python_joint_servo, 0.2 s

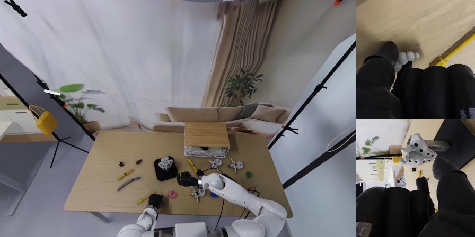R joints -59 -38 29 -113 -131 -16 -25, 405 -2 193, 67 24 -70, 17 -97 -18, 24, tips 2 -128 206, 11 -155 198, -20 -127 106, -7 -125 94, 13 -116 90. L joints 118 -46 -59 -119 82 24 -16, 282 165 11, 2 -26 -97, 100 6 0, 13, tips -10 142 203, 5 157 195, -19 130 105, -5 128 94, 12 123 87. Camera -52 61 1270, 67 -4 -74, -5 -100 1
right.servo_j([-1.021, -0.671, 0.504, -1.973, -2.289, -0.282, -0.431])
right.gripper.move(0.024)
right.move_thumb(0.002, -0.128, 0.206)
right.move_index(0.011, -0.155, 0.198)
right.move_middle(-0.020, -0.127, 0.106)
right.move_ring(-0.007, -0.125, 0.094)
right.move_little(0.013, -0.116, 0.090)
left.servo_j([2.065, -0.800, -1.031, -2.073, 1.424, 0.414, -0.279])
left.gripper.move(0.013)
left.move_thumb(-0.010, 0.142, 0.203)
left.move_index(0.005, 0.157, 0.195)
left.move_middle(-0.019, 0.130, 0.105)
left.move_ring(-0.005, 0.128, 0.094)
left.move_little(0.012, 0.123, 0.087)

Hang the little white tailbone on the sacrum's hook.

right.gripper.move(0.027)
right.move_thumb(0.002, -0.129, 0.206)
right.move_index(0.011, -0.155, 0.197)
left.servo_j([2.059, -0.804, -1.026, -2.074, 1.426, 0.413, -0.293])
left.gripper.move(0.003)
